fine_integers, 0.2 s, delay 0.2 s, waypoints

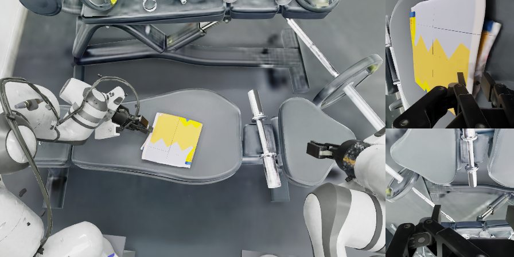R 347 -353 401, 49 0 -87, -4 100 -2, 88. L 473 188 38, -8 -70 -71, 8 71 -70, 30. Camera 72 -17 1126, 37 2 -93, 10 -99 1
34686,-35331,40094,-530,26342,-117,8816,47344,18786,3781,-1581,-28603,11764,3011

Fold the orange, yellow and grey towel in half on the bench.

34686,-35332,40097,-531,26342,-118,8816,47760,23875,11540,-1476,-28571,11765,7297
